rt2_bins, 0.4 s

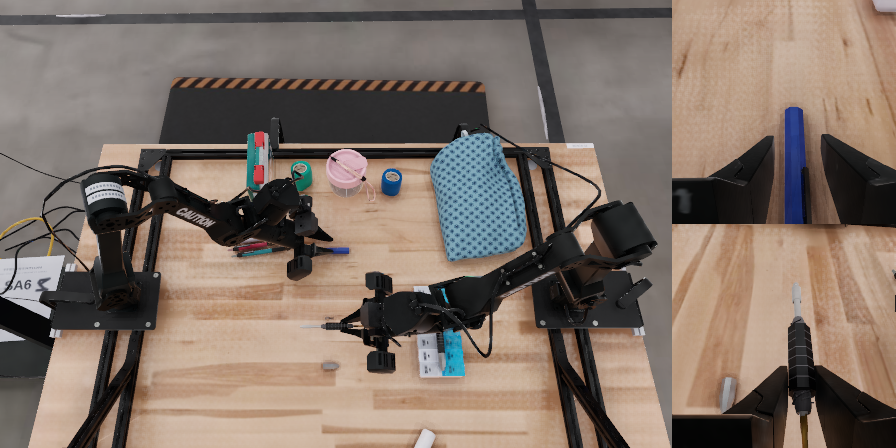R -78 -5 108, 5 83 -56, 100 0 8, 13. L 117 36 40, 0 -80 -60, -100 -2 2, 24. Camera -305 5 1044, 43 1 -90, 0 -100 -1

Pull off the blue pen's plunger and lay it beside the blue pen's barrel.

0 128 128 128 128 128 128 220 127 139 139 128 128 128 179
